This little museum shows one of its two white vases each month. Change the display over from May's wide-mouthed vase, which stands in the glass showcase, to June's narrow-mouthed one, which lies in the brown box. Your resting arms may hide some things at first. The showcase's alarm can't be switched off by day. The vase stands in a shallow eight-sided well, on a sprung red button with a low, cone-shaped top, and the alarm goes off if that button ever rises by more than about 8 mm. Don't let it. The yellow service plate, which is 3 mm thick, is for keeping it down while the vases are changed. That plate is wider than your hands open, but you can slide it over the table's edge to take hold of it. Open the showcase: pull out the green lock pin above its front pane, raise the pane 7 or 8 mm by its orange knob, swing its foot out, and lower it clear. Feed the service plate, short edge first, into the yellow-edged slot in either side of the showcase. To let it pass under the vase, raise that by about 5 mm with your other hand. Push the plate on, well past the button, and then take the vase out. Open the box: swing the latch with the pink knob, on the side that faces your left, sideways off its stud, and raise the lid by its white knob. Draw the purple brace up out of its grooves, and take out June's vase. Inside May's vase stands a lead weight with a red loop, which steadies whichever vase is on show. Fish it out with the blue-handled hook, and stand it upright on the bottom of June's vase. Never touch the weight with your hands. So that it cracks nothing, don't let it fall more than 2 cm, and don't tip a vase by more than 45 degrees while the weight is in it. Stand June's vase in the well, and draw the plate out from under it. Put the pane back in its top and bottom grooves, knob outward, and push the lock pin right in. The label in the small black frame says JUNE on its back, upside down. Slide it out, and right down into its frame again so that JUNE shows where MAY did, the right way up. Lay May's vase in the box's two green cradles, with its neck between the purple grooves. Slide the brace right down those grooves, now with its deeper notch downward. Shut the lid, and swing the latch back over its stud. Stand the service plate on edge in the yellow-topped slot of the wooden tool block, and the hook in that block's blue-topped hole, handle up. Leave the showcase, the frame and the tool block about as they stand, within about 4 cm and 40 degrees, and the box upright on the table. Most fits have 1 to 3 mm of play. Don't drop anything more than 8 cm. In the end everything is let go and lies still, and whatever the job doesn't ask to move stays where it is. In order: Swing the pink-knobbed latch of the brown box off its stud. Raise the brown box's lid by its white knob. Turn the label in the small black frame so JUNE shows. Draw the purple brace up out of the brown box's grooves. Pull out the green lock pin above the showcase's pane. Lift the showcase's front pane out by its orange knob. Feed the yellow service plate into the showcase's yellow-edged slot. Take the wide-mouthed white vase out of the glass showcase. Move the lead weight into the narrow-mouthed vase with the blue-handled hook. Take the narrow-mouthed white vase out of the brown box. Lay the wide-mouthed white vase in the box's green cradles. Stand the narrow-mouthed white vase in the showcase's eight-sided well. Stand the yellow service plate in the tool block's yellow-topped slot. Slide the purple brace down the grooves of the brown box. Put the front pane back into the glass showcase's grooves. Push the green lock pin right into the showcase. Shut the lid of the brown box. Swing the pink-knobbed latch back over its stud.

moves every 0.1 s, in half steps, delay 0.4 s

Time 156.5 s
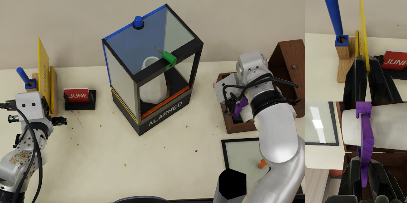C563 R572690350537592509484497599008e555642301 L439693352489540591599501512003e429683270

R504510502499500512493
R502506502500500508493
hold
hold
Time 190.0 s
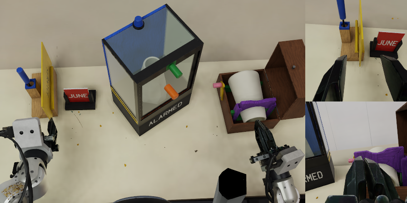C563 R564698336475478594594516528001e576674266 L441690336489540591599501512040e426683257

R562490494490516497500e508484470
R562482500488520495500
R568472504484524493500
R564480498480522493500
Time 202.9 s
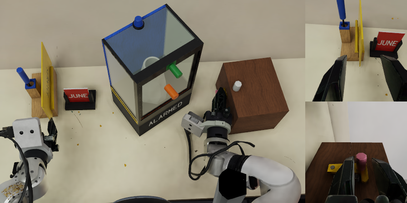C563 R551702360513498599497400498026e562672294 L441690336489540591599501512040e426683257

R500504500
R497500480
R494496464
R490494457
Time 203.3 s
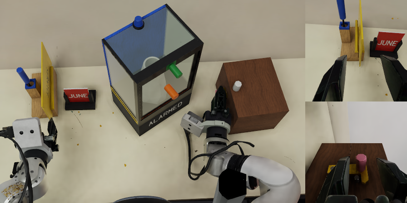C563 R551702360513498599498400498033e561673294 L441690336489540591599501512040e426683257

R494494474
R493490480
R495490480
R495490480
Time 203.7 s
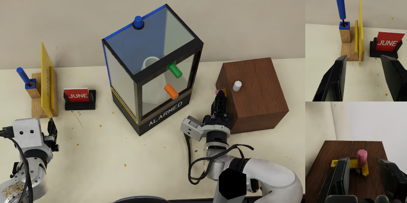C563 R550702356513499599497400499033e563673293 L441690336489540591599501512040e426683257

R495490482
R495490484
R495492484
R497492484
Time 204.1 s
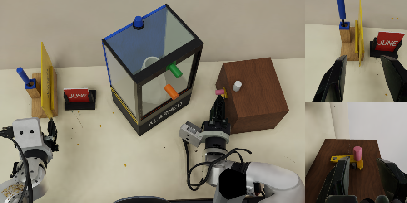C563 R549701353513499599497400499033e564673292 L441690336489540591599501512040e426683257

R499494488
R498498492
R500500496
hold
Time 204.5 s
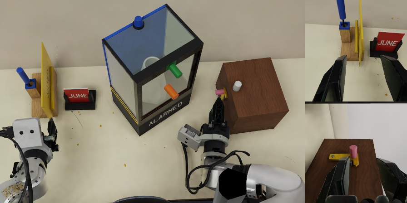C563 R548699350513499599497400499033e564672291 L441690336489540591599501512040e426683257

hold
hold
hold
hold
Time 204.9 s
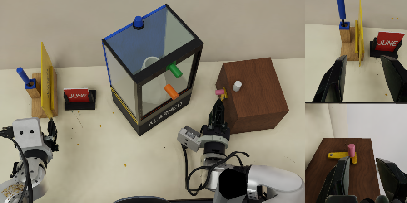C563 R548698349513498599497400499033e565672291 L441690336489540591599501512040e426683257

hold
hold
hold
hold
